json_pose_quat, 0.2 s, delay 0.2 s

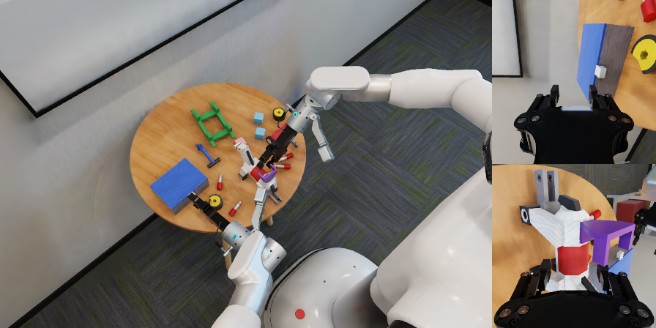R 467 -4 98, 0 71 -71, -1 70 71, 51. L 498 228 99, 97 12 -22, -20 -12 -97, 41. Camera 134 358 932, 38 -33 -86, -64 -77 0
{"right": {"position": [0.467, -0.004, 0.098], "rotation": [0.001, -0.005, 0.923, 0.384], "gripper": 0.051}, "left": {"position": [0.498, 0.228, 0.099], "rotation": [0.447, -0.609, 0.488, -0.436], "gripper": 0.041}}

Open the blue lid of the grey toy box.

{"left": {"position": [0.499, 0.211, 0.053], "rotation": [0.472, -0.574, 0.515, -0.427], "gripper": 0.042}}
